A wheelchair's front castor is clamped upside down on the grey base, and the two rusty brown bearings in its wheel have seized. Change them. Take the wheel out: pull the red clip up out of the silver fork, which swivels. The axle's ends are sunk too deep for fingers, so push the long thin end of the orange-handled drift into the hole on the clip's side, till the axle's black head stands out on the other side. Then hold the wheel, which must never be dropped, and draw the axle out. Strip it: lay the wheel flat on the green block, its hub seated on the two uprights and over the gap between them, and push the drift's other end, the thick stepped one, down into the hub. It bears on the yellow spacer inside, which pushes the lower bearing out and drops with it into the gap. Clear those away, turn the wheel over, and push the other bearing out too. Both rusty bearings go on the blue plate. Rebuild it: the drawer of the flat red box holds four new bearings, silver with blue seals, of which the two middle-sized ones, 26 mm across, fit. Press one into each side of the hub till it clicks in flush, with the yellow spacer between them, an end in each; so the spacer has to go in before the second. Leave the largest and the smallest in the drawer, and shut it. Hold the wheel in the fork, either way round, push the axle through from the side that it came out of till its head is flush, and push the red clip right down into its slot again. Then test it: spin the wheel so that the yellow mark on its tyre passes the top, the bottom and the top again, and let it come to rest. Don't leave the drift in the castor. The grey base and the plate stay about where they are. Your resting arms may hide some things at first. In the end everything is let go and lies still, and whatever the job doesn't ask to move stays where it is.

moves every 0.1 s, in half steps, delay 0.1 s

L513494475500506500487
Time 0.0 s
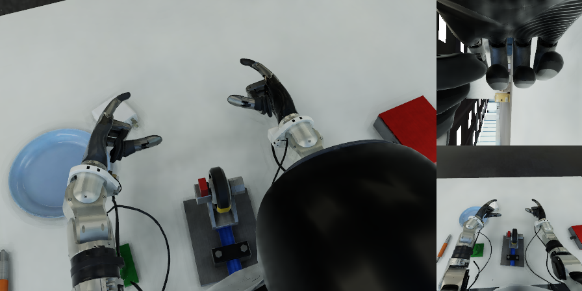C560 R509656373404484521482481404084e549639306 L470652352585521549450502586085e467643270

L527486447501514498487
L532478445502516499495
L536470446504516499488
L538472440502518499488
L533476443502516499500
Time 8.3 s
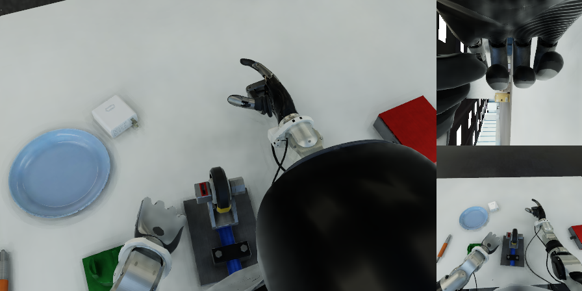C560 R509656373404484521482481404084e549639306 L479674310483598506533500594019e456635245

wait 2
L500502500
L500504500
L500506500
L498508499
L500510500
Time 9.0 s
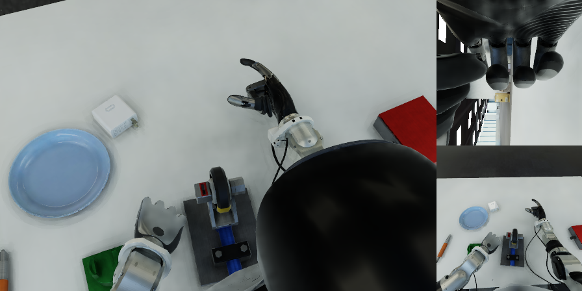C560 R509656373404484521482481404084e549639306 L479674310483598507534499594019e456636245

L501512498
L502512499
L502510499
L502510499
L501510498
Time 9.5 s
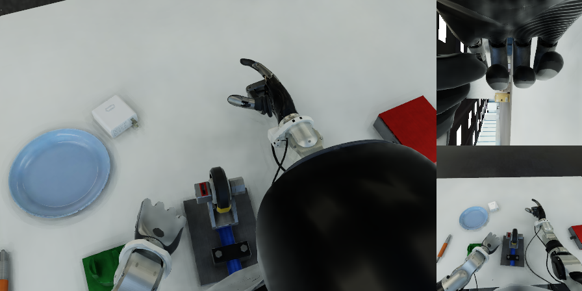C560 R509656373404484521482481404084e549639306 L479675311483598507533499594019e457636245

L500500500500500500490
L500500500
hold
hold
L500498500500500500509
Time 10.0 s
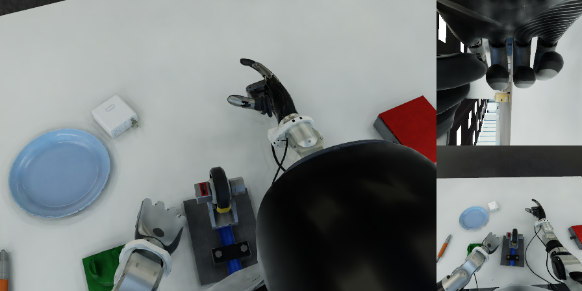C560 R509656373404484521482481404084e549639306 L479675311483598508533499594019e457636245

hold
L500494500500500500514
L500494500500500500514
L500494500500500500507
hold
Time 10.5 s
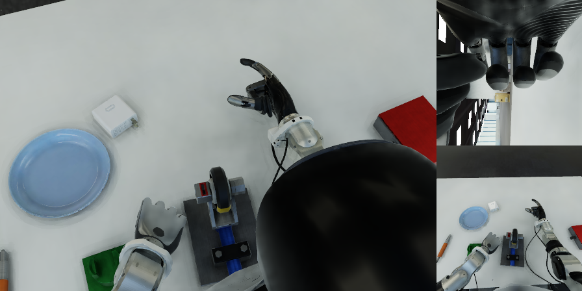C560 R509656373404484521482481404084e549639306 L479675311483598507534499594025e457636245

hold
hold
hold
L499478502
L499456502
L487438496500508500500
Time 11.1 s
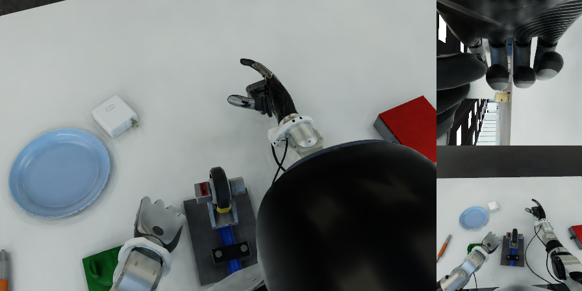C560 R509656373404484521482481404084e549639306 L479673311482598507534499594026e455634245

L474434491498514501500
L444432478494528507500
L425432471493538509500
L410444466493546509500
L406454472495546505500
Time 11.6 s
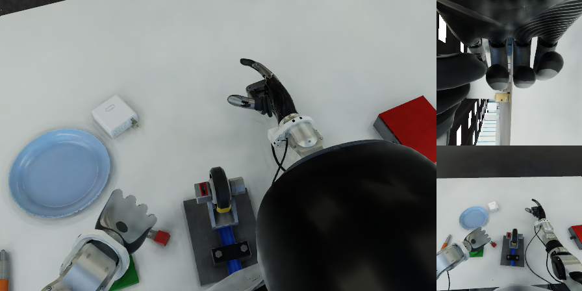C560 R509656373404484521482481404084e549639306 L466659305475597506551508586026e445615243

L397468473496544505505
L391474476498544508505
L385486474499544512506
L379498464494542515505
L377526449487542515500
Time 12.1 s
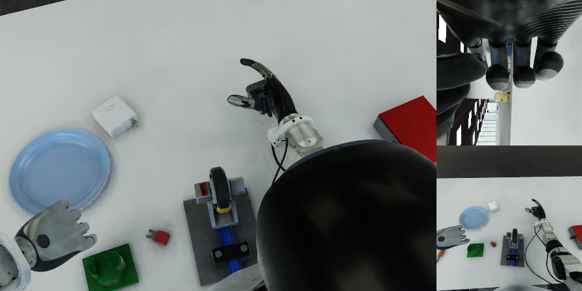C560 R509656373404484521482481404084e549639306 L446653299473595515579513560030e443596245

L373550433479540517500
L377572428476538520500
L379578427476538520500
L419558440482524514500
L452536441480508511500
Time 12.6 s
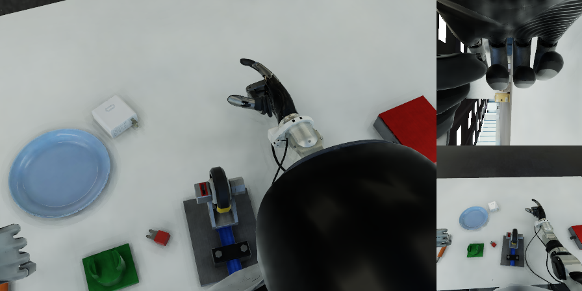C560 R509656373404484521482481404084e549639306 L423662294469593522593523530031e441604254

L479516455486498504500
L486500484497498503500
L486496490
L488498492499496504500
L489498495
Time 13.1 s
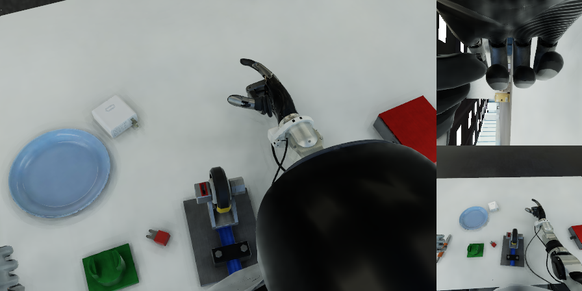C560 R509656373404484521482481404084e549639306 L420666289468593517593527525031e441605257

L491498495
L496498499
hold
hold
L499512502
L500524500
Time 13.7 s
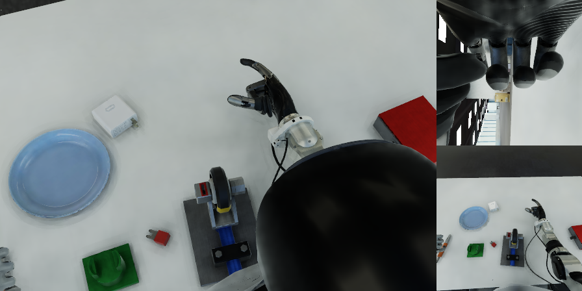C560 R509656373404484521482481404084e549639306 L419666288467593517592528527031e441605257

L498526499
L499524498
L498522499
L501516498
L501514498
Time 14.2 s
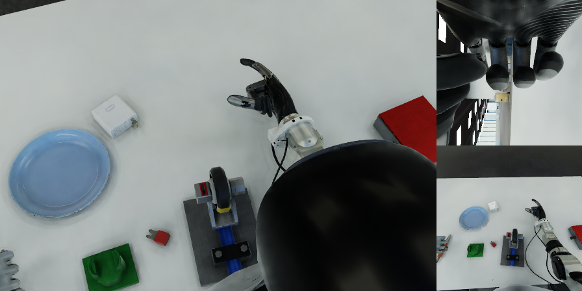C560 R509656373404484521482481404084e549639306 L419670288467593517592528527031e441608258

L502516501e500500515
L501518498e501502517
L501518496500498500490
L502520492498498499490
L502510499
